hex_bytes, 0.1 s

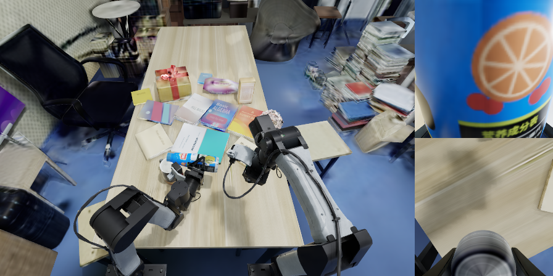R 132 620 345, -18 97 16, 45 -6 89, 41. L -35 719 451, 39 2 92, 8 -100 -1, 62. Camera 877, -1 78 63, 100 2 0

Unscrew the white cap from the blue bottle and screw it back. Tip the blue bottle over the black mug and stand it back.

7FA7FA800800800800FFF800800800800800800C75
